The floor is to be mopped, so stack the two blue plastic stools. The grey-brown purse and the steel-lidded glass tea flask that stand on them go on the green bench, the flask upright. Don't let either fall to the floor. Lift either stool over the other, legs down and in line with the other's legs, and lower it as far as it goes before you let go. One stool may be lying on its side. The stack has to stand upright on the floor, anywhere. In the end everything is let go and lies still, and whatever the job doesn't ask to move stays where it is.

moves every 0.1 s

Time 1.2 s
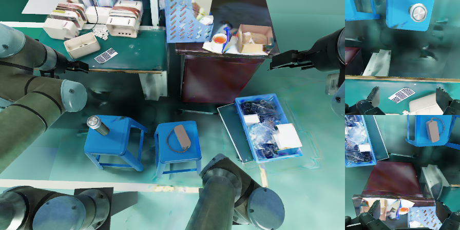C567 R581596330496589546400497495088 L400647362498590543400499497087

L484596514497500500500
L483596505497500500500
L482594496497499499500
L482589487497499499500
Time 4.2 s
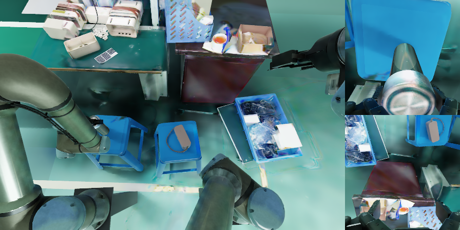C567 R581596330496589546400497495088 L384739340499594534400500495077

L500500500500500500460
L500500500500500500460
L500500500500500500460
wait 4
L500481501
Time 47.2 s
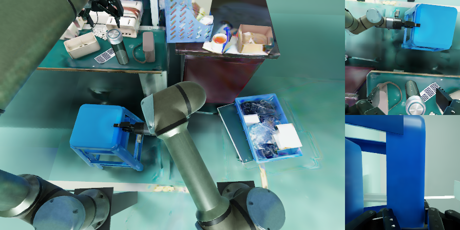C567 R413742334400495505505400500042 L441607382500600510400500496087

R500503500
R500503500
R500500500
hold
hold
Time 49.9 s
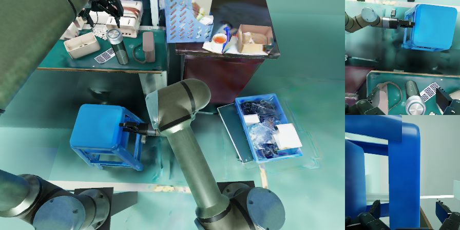C567 R420742334400495505505400501088 L441607382500600510400500496087

R515496501
R510496502
R521484501
R534470500
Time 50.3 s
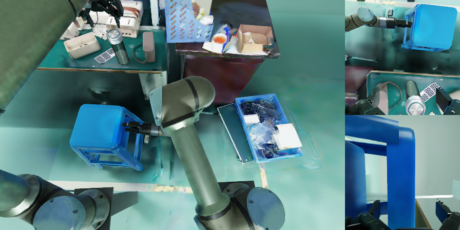C567 R427740333400495505506400501088 L441607382500600510400500496087

R542453499
R535447500
R520463501
R508483502
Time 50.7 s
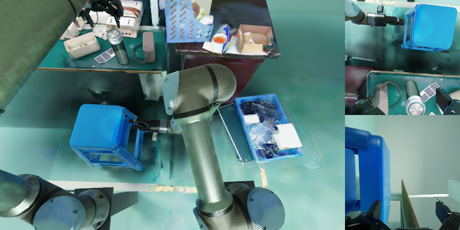C567 R438725333400494505506400501088 L441607382500600510400500496087

R499498501
hold
hold
hold
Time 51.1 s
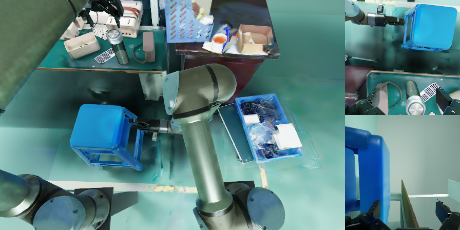C567 R438725333400494505506400501088 L441607382500600510400500496087

hold
hold
hold
hold
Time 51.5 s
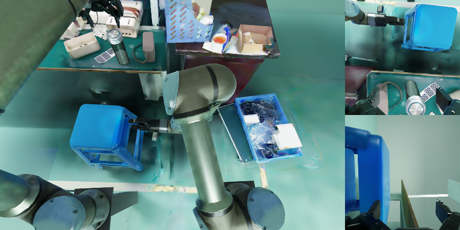C567 R438725333400494505506400500088 L441607382500600510400500496087

hold
hold
hold
hold
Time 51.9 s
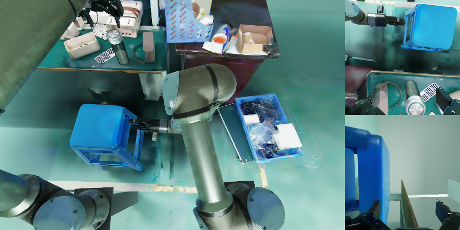C567 R438725333400494505506400500088 L441607382500600510400500496087

done
